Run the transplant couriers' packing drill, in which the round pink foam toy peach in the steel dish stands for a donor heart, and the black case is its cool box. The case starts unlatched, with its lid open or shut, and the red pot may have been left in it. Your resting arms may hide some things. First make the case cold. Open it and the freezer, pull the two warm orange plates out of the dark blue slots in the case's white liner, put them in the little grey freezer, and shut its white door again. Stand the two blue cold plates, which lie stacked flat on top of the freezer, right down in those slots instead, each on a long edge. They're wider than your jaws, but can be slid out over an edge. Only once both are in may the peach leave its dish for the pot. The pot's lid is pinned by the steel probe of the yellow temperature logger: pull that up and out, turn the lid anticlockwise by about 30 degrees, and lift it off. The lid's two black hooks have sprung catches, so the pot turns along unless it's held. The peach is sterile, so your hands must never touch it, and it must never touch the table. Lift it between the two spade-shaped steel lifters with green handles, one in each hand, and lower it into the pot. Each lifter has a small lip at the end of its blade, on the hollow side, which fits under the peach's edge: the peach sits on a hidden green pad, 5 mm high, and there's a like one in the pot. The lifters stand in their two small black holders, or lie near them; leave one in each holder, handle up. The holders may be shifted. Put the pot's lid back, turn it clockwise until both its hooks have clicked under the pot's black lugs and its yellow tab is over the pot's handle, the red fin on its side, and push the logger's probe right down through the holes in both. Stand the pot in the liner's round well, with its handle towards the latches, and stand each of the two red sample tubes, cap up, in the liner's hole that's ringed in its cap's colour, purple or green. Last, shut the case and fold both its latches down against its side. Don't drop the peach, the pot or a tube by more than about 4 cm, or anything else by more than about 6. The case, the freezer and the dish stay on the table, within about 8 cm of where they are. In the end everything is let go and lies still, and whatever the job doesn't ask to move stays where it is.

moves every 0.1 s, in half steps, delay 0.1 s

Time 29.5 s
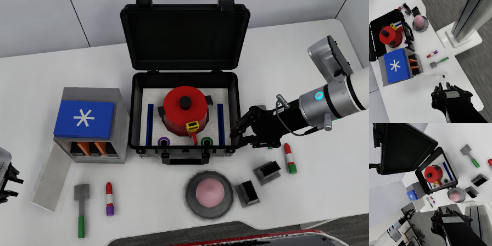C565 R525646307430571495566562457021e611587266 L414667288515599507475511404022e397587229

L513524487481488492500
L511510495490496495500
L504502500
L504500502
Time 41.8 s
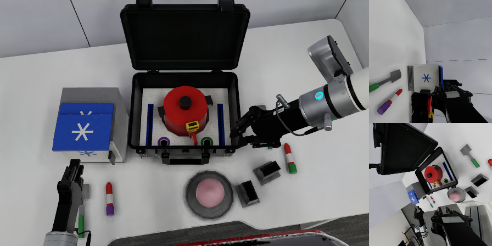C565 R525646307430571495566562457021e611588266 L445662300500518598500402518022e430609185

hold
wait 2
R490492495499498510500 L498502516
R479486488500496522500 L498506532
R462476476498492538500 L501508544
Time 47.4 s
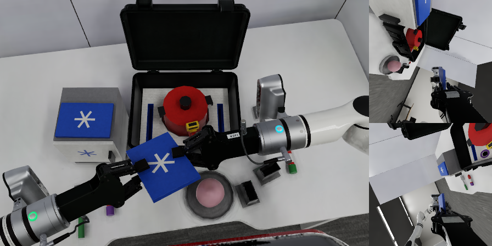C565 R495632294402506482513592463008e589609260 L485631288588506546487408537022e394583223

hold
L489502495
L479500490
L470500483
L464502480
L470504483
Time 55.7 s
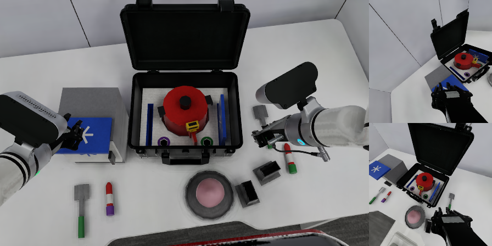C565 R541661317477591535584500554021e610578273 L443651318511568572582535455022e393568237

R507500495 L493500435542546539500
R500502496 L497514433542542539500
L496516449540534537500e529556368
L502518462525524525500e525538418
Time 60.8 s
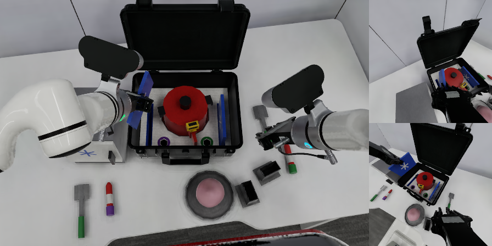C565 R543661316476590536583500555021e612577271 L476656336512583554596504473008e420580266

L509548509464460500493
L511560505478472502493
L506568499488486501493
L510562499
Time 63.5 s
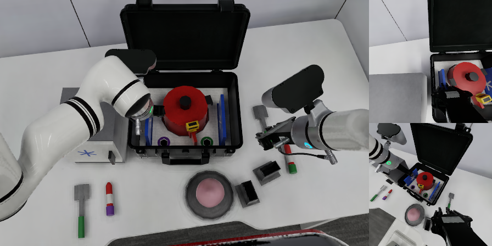C565 R543661316476590536583500555021e612577271 L477685339500594535600500501008e446588272

L500508498
hold
hold
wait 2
L500500500500500500515
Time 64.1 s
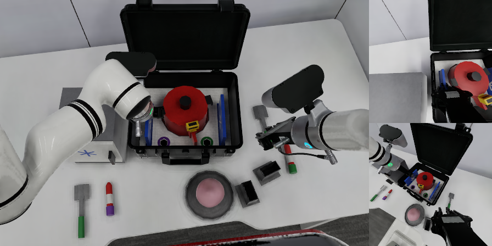C565 R543661316476590536583500555021e612577271 L477686339500594534600500501008e447589272

L500500500500500500515
L500500500500500500512
hold
hold
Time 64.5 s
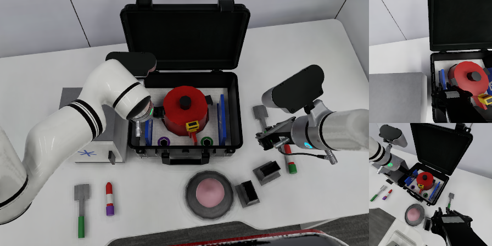C565 R543661316476590536583500555021e612577271 L477686339500594534600500501021e447589272

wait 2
L501484494
L501470488
L509452491506510499524
L521442492510522497524
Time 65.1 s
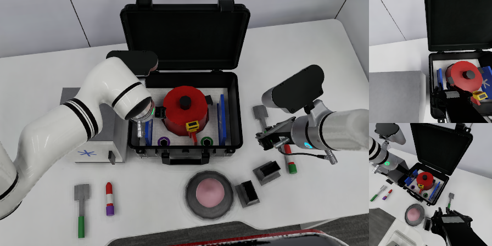C565 R543661316476590536583500555021e612577271 L479682337501594535600499499026e444588272

L546456507519540494515
L562474521527552493500
L564484519525546493500
L555486516523538494500
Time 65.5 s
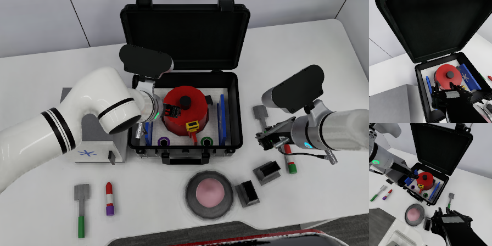C565 R543661316476590536583500555021e612577271 L491674339518587546595497468046e435587270

L537488512518526498500e491518487
L523492509512518499500e495516487
L514498504506508499500
L506500501
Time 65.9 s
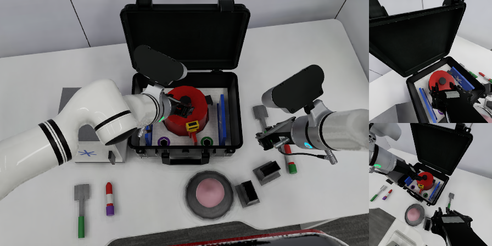C565 R543661316476590536583500555021e612577271 L498672341528581551587501451046e434590268

hold
hold
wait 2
L505512507
L508526515500502500500
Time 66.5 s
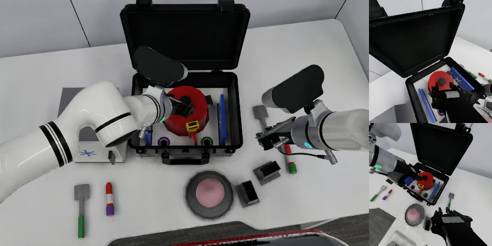C565 R543661316476590536583500555021e612577271 L498672341528581552587500452046e434591268

L514532520
L516532522
L516526518
L513522513
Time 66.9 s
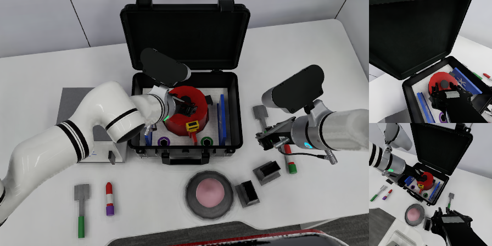C565 R543661316476590536583500555021e612577271 L500679345529581551587500451046e440592268

L507512507500502500460
L504502502500502500460
L502498502500500500468
L500498504500500500473
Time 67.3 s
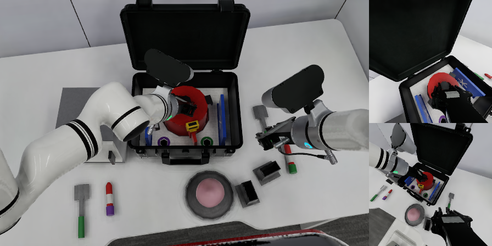C565 R543661316476590536583500555021e612577271 L501681346529581551587500450028e444593269

L500498502500500500473
L500498502500500500473
L500480502
L500464502
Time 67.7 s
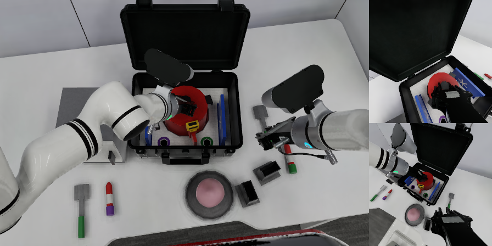C565 R543661316476590536583500555021e612577271 L502681346529581550587500450028e443592269

L497442508
L497430508
L497408508
L497392506
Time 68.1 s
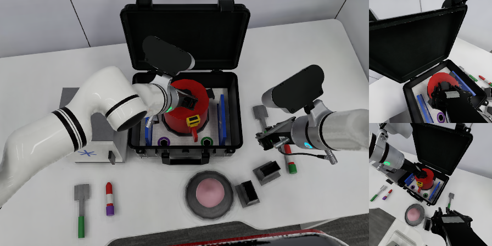C565 R543661316476590536583500555021e612577271 L502669345529582550587499450028e438587271

L496404467500524498490e440464497
L494426425496548498490e416472481
L477458399492552499490
L473468394494556499490
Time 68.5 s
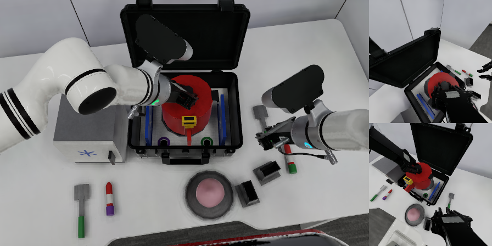C565 R543661316476590536583500555021e612577271 L502652334541582540572498430028e426580270

L470480390494558497490
L468486390496556498490
L466498390494552495490
L464504389491552493490e466520458
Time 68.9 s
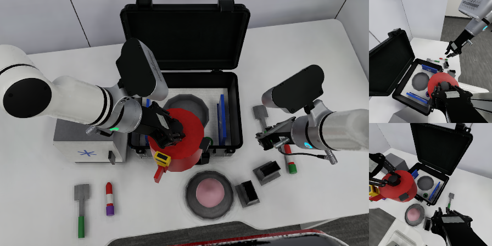C565 R543661316476590536583500555021e612577271 L496649310554583516533496406028e412577262

L458534407489542495490e484536464
L458564421489534495490
L465588450496528498490
L470602479506520499490
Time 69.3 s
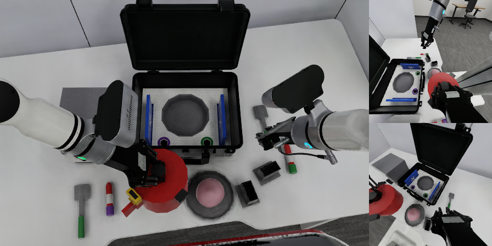C565 R543661316476590536583500555021e612577271 L488659292558581493501491400028e409584255

L478594496512514497490
L484586498510510497490
L492566501508506499490
L496552500504504498490e525536489
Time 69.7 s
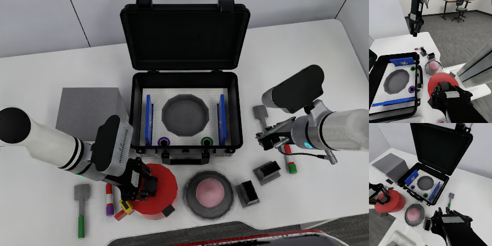C565 R543661316476590536583500555021e612577271 L483678290558581493490499401028e412593252

L502534502e523528494
L504524498
L504508500
hold
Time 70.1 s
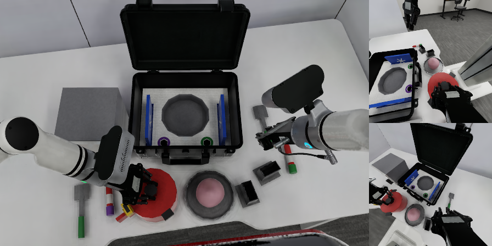C565 R543661316476590536583500555021e612577271 L483685290558581493488500401028e416598250

L500500504500498500519
L500500504500498500519
L500500502500500500516
hold
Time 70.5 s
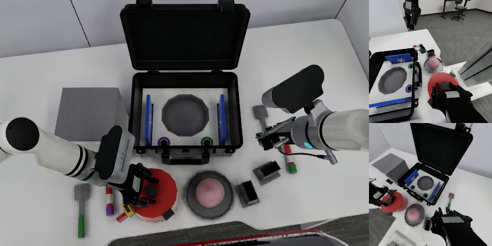C565 R543661316476590536583500555021e612577271 L483685290558581493489500401044e416598250

hold
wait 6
L490486501
L480472502
L466462498502488496500
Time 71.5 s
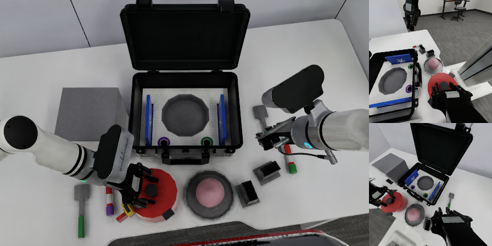C565 R543661316476590536583500555021e612577271 L482683290559581493488500401046e414597249

L461458490503476492500
L458474477503466488500
L465486472506458485500
L464498464504456482500
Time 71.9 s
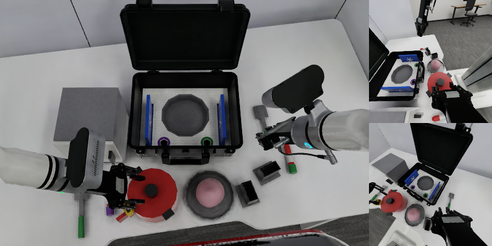C565 R543661316476590536583500555021e612577271 L476675288565576507507503400046e405596235

L464500466504456482500
L460506465504456482500
L460510465504456482500e535520369
L462516466502456484500e551520381
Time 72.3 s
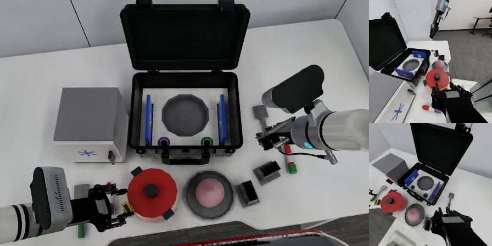C565 R543661316476590536583500555021e612577271 L468676281568566530537504407046e404599209

L466516466502458482500
L471514475502468486500
L478514481501476490500
L491504491501488494500
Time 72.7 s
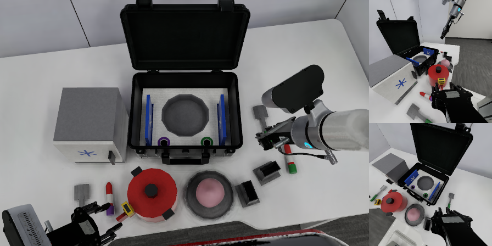C565 R543661316476590536583500555021e612577271 L462679276565559549559502419046e413602191

L497502494498496498500
hold
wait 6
L511510507
L522520517
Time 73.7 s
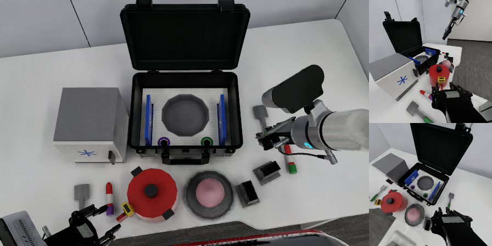C565 R543661316476590536583500555021e612577271 L461679275564558551562501422046e416603189

L532524524
L531526526
L528522523
L522516519
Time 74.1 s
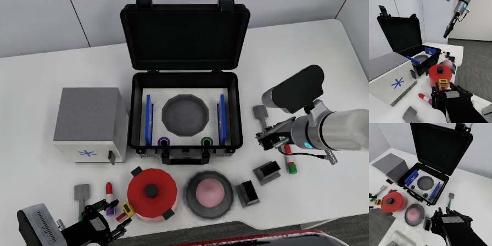C565 R543661316476590536583500555021e612577271 L466684279564558551562500422046e418606193

L513508509500502498460
L506504503500502498460
L502500502500500500468
L502500502500500500471
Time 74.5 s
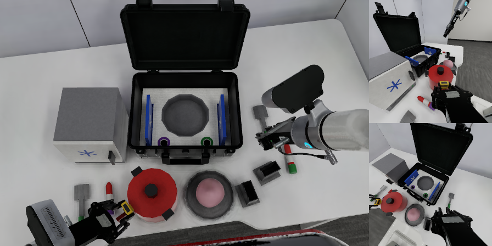C565 R543661316476590536583500555021e612577271 L468685281565557550561500421029e419608195

L502500502500500500471
L502502500500500500471
L502484500
L502466500
L500450500
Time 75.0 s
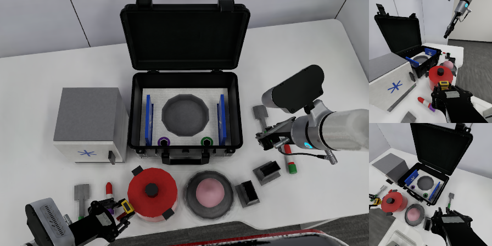C565 R543661316476590536583500555021e612577271 L469683281565557551562500421029e418606194

L498444498
L490448495497502508490
L481454492494502513490e472466483
L450492482488504537490e456456501
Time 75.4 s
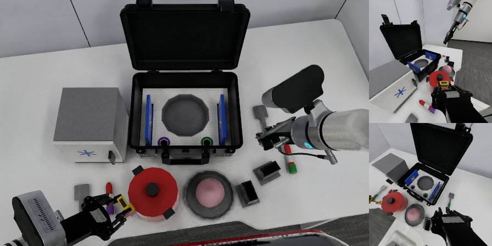C565 R543661316476590536583500555021e612577271 L468671281564559549562499421029e411600192

L423530471478504556490
L408548476476510568490
L406556480472512569490
L407560486470514569490
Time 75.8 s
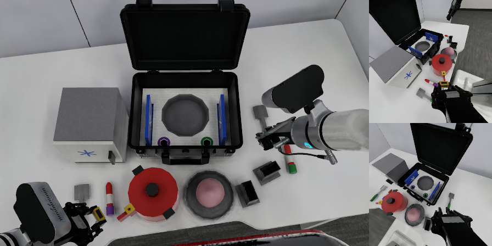C565 R543661316476590536583500555021e612577271 L452678275535587534559507420029e404595199

L415558491469514565490
L418554491463514562490
L418552491461514560490
L430542496462512552490
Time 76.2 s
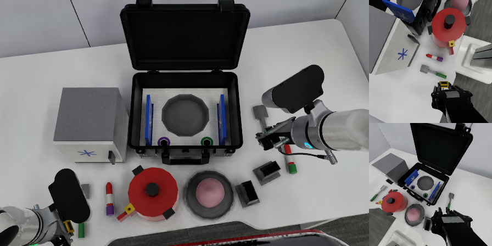C565 R543661316476590536583500555021e612577271 L432691270491599507547511412029e407602223

L436534493463508548490
L452530497470506539490
L464530498475504529490
L482534500486502517490
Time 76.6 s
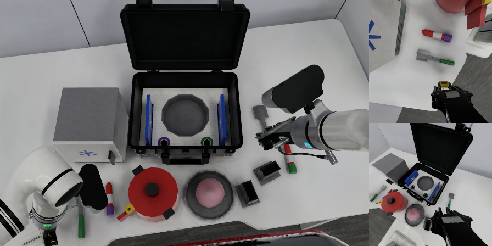C565 R543661316476590536583500555021e612577271 L418698268460590484541502409029e420606243

L500540504495502506490
L504532500
L504520504
R487504494500500500525 L504510504
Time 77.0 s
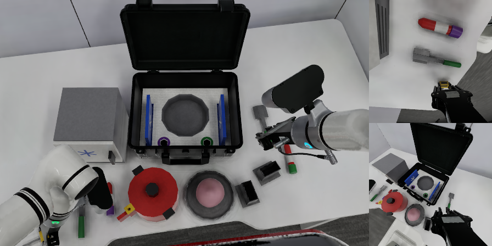C565 R543661316476590536583500555021e612577271 L417705268455587480541500409029e427607247

R471508487500500500525 L504504502
R443512474500496500515 L504502502502502498521
R425514468 L504502502502502498521
R404518459500494500500 L502502502500502500518
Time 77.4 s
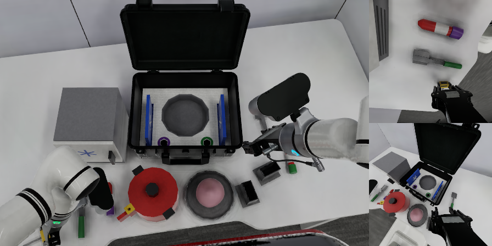C565 R536663313477591536584499555045e606582274 L417705268455587480540500408038e428608247

R393522452500492500500
R385522449498492502500 L510484505
R385522449498494502500e393562502 L521468508
R385522449500494502500e390558492 L539460514514498485474
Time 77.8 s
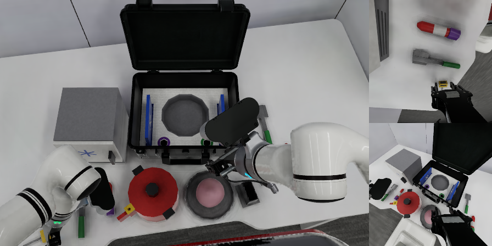C565 R517668304477591535582499557045e589592279 L418703268455587480540500408050e426607246

R386526443498494502500 L551458516523496470474
R395522448498492500500 L550470503531492459484
R405518453500494500500 L554482502538490450500
R420516461 L559486498538490444500
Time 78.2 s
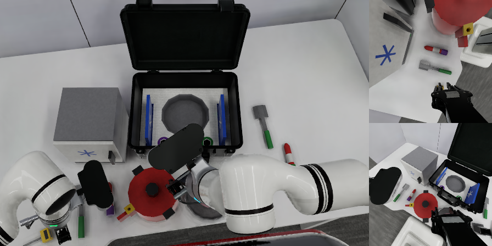C565 R496673295476591533580499560045e568600277 L430696272479598498544507410025e415605235

R433514465500496502500 L560484501537490442500e458482349
R454508475e455486505 L563484499535488439500e478474353
R468506482e466478512 L564484499535486437500
R482500498 L560482503533488439500
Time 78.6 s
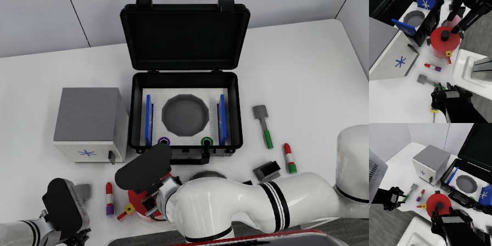C565 R485676289475591533580500560045e557601275 L445693273522594525552510415024e406601207

R494498499 L552484504526486443500
L540488504519486452500
Re492476519 L534490504515488457500
Re491470523 L532490505509490469500
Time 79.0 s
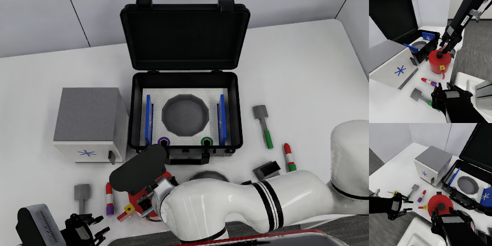C565 R484676288475591533579500561045e555599277 L455690273553574543558505419024e407597195

R497496508 L528492505505492476500
R499498506 L514496504503498488500
L504500500
hold
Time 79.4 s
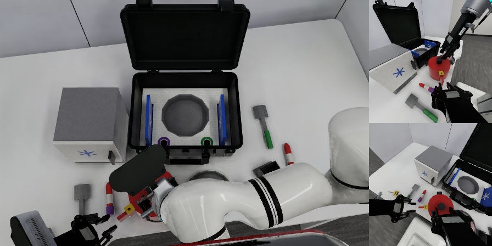C565 R483676289475591533579500561045e554595279 L459688274560564547561500421024e412602193

hold
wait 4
R497512506 L509508507
R495526511 L518518516
R493534513 L526524523
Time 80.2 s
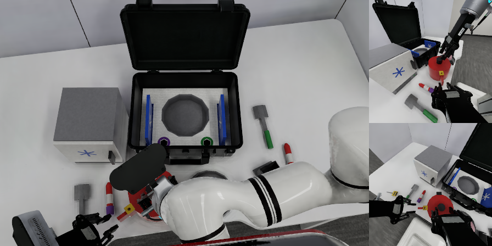C565 R483677290475591533579500561045e554595279 L460690274560564547562500421024e413603194

R489536511e486494500 L528524523
R491530507e484490502 L524520519
R489518507 L519516514
R494510503500500500460 L509510509500502500476
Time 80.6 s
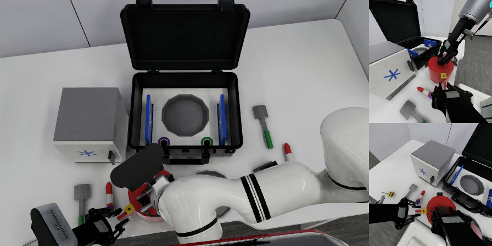C565 R482684292475591533579500561045e552595279 L465694278561564547562500421024e416607198

R496504498498500500460 L504502504500502500476
R496500498500500500468 L502500502500500500488
R498500498500500500473 L500500502500500500493
R498500498500500500473 L500498502500500500493
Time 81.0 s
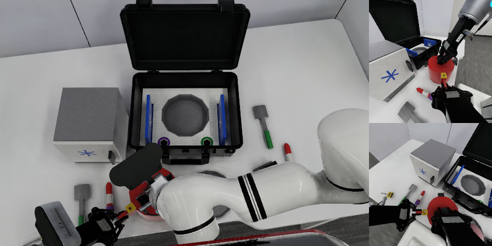C565 R481685293475591533580500561028e552595279 L466695279561564547561500421008e416608199

R500500498500500500473 L500498502500500502493
R500500498500488500490
R498500498500476500490
R500502498498472500490
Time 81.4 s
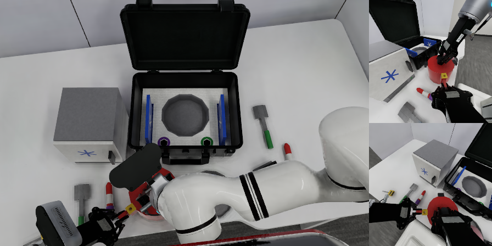C565 R481685293473591532575499566028e553594279 L466695279561565547561500421008e416607199

R500502498498470500490
R502500496498470500490
R502500496498470500490
R502500498500470500490
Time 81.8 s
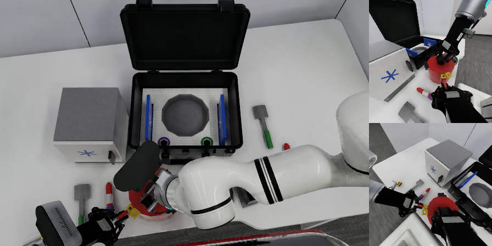C565 R481685292467591524558500581028e557591283 L466695279560565547561500421008e416607199

R502500500500470500490
R502500500500474500490
R502500500498478500490
R502500500498488500490e512504499
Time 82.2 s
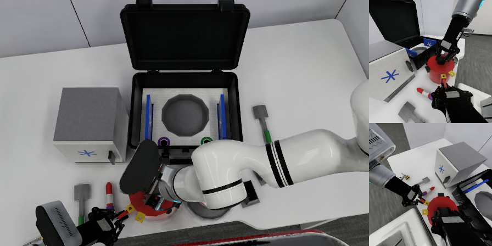C565 R481685292462591517540499592028e560587286 L466695279560565547561500421008e416607199

Re509512495
R504488496
R500470496
R498462498
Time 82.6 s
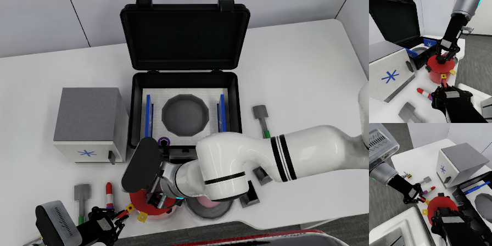C565 R481683292462591515537500593028e561586286 L466695279560565547561500421008e416607199

R502466502
R502480502e506498501
R500494502e504506498
R502502498
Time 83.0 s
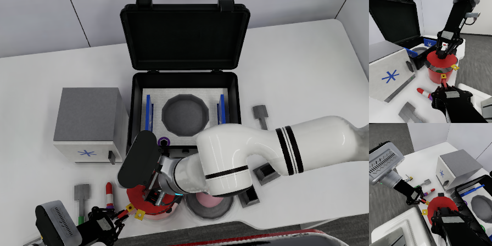C565 R481677292462591515537500593028e562584287 L466695279560565547561500421008e416607199

hold
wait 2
R520500500 L500502500500500500517
R540498500 L500500500500500500517
R576498508 L502500500500500498513
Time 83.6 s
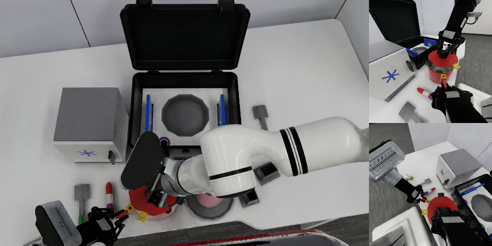C565 R483677291462591515536500593028e566584287 L465695279560565547561500421016e416607199

R597496513502500500490
R621496517e627498478 L491488491
R631494516502502502490e641494463 L482476482
R643506514 L465478474512510517500
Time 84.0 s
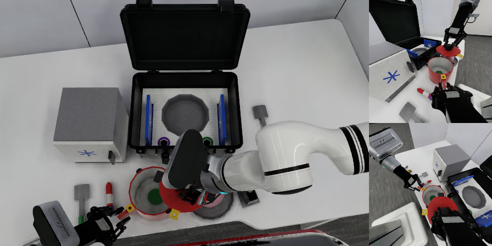C565 R502676293460591515534500594028e585582285 L465693278561564547561500421023e416606198

R643506516 L457482471527520533500
R639506517 L462496478533528544500
R639512517e598458434 L470508485535532552500
R639518519e582460435 L477508487532534554500
